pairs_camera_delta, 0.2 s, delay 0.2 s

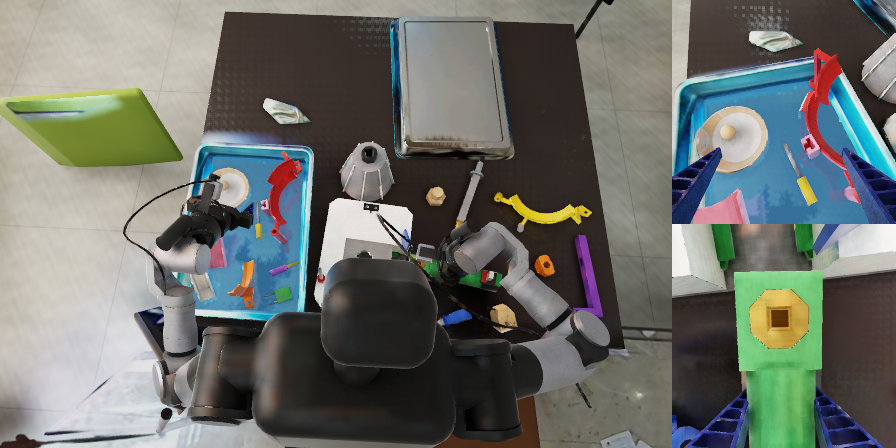R 291 127 1317, -21 26 94, 25 -92 31, 48. L -270 -65 1228, 25 -52 81, 95 28 -12, 103. Camera 1341, -1 -35 -94

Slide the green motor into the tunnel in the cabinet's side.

R: position x=-8 y=-2 z=+10 rotation rx=-1.0 ry=-2.7 rz=-2.9 grip=-43
